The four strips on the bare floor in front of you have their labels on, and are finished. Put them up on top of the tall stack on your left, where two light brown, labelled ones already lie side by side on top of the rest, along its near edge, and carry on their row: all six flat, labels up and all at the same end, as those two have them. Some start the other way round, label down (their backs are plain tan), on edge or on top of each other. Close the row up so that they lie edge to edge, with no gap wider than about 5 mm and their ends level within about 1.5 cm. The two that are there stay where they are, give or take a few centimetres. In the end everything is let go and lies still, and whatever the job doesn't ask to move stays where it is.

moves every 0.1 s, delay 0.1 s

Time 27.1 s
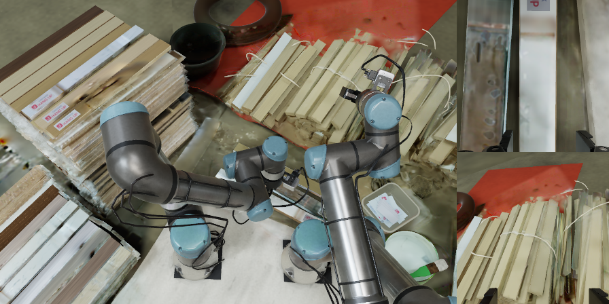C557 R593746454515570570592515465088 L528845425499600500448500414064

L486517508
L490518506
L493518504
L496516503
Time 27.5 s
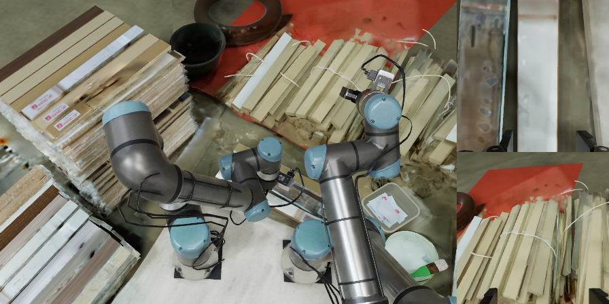C557 R593746454515570570592515465088 L525849427499600500448500414064

L498514502
L499512501
L499511501
L500510500
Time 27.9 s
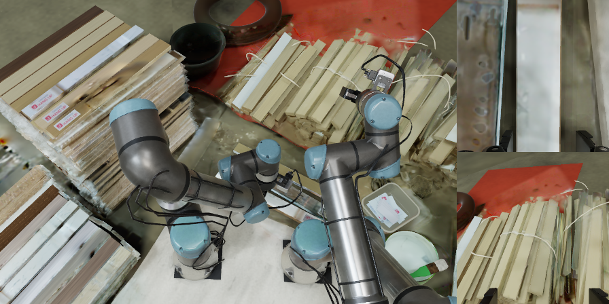C557 R593746454515570570592515465088 L524852427499600500448500414064

L500510500
L500507500
L500504500
L500501500500500499460
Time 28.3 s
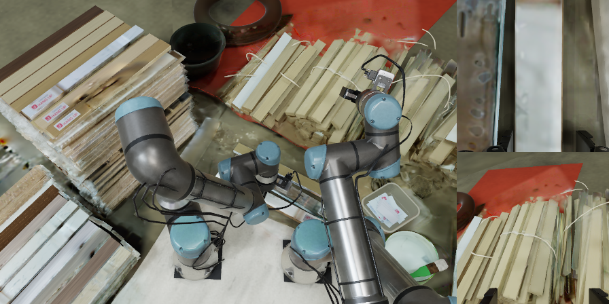C557 R593746454515570570592515465088 L524855427499600500448500414064

L500499500500500499460
L500499500500500500460
L500498500
L501495500500500500460
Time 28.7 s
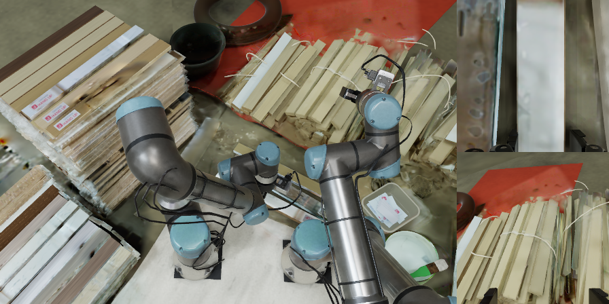C557 R593746454515570570592515465088 L524855427500600500448500414049

L501493500500500500460
L501488501500500499460
L502484501500500499460
L501481501
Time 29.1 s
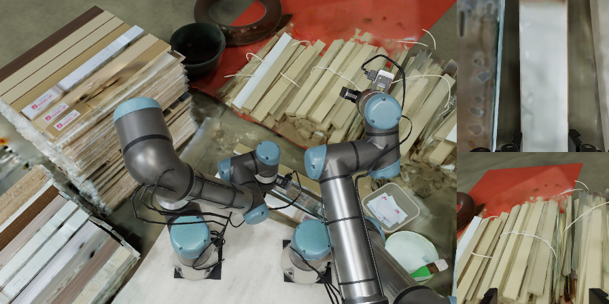C557 R593746454515570570592515465088 L524854427499600500448500414045

L501479500
L501478500
L501477500
L501478500
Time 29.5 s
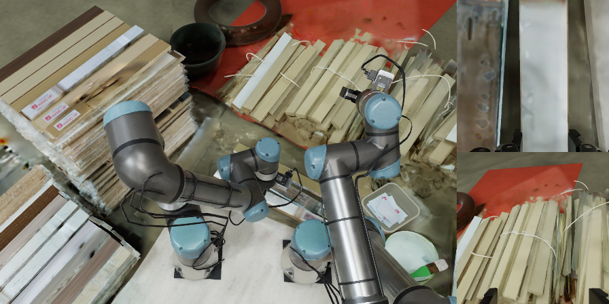C557 R593746454515570570592515465088 L524849427499600500448500414045

L501480500
L501485500
L501490500
L502494500
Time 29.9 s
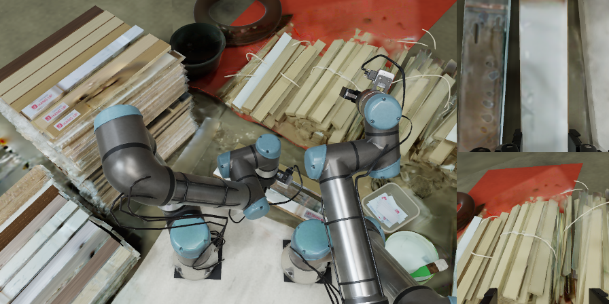C557 R593746454515570570592515465088 L524845427499600500448500414045

L502497500
L502498500
hold
hold
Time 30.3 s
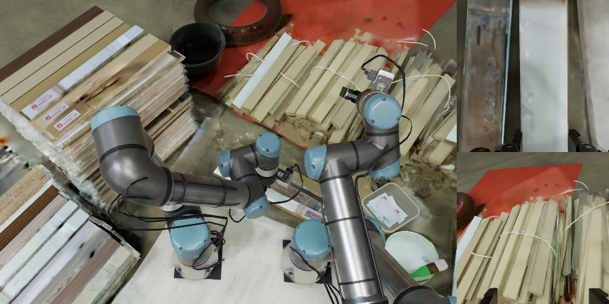C557 R593746454515570570592515465088 L524843427500600500448500414045

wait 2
L500499502500499500490
L502495506500495500490
L504487512500489499490
L507477520500482499490
L509465529500474498490
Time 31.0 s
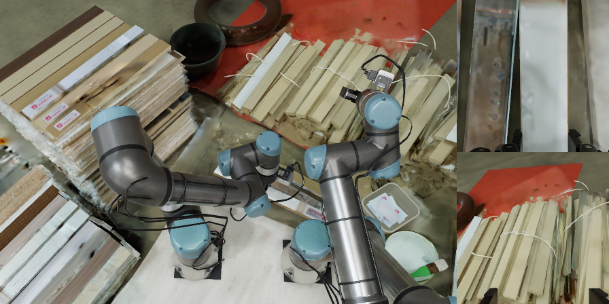C557 R593746454515570570592515465088 L525842428501600500452500413045

L509454538501466497490
L507442546501459497490
L504431554501452496490
L498420560501447496490
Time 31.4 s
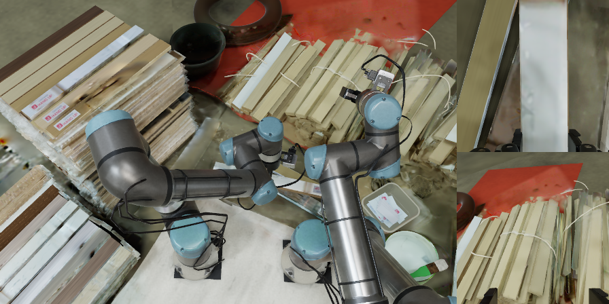C557 R593746454515570570592515465088 L527832436503600501476502403045

L491411565501442495490
L482402567501438494490
L472395567501435493490
L461390565500433493490
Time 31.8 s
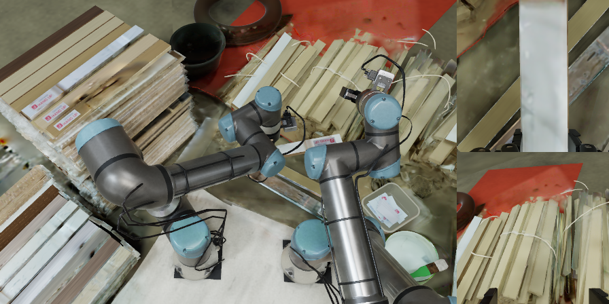C557 R593746454515570570592515465088 L526811451506600504522502403045

L466414548500449495490
L458412544500448494490
L451410539500447494490
L442402537500443493490
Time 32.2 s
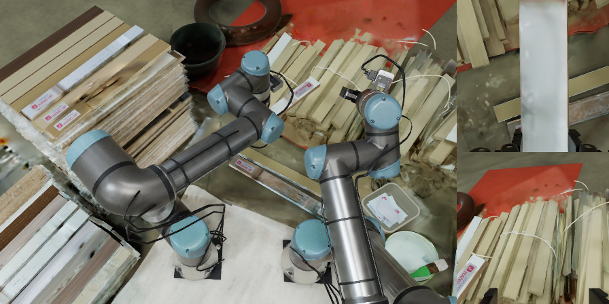C557 R593746454515570570592515465088 L518788465508599507565500424045

L434396533500440492490
L428395526500439492490
L426399518500441492490
L427406510501444492490
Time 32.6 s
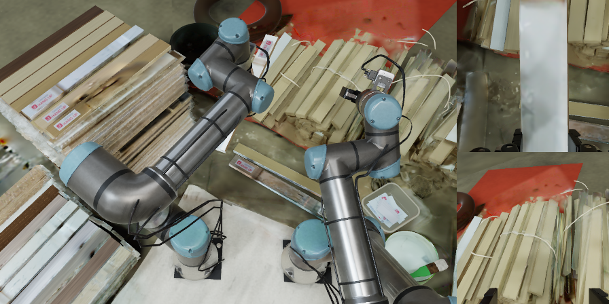C557 R593746454515570570592515465088 L504764473510599512593495464045

L431414503501449493490
L437425498501455493490
L445437495501462494490
L455450493500470495490
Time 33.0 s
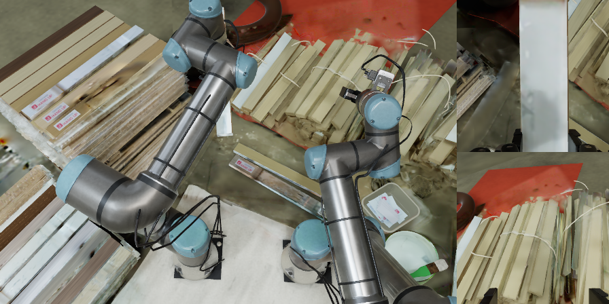C557 R593746454515570570592515465088 L488743475510598517599489506045

L467464494500478496490
L478477495500486498490
L487487497500492499490
L493493498500496500490
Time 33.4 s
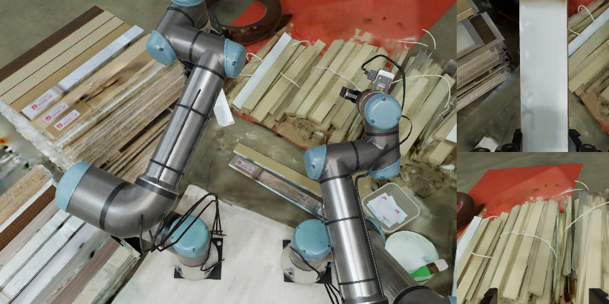C557 R593746454515570570592515465088 L479733474509598519595486526045

L496497499
L497498499
L498499499
hold
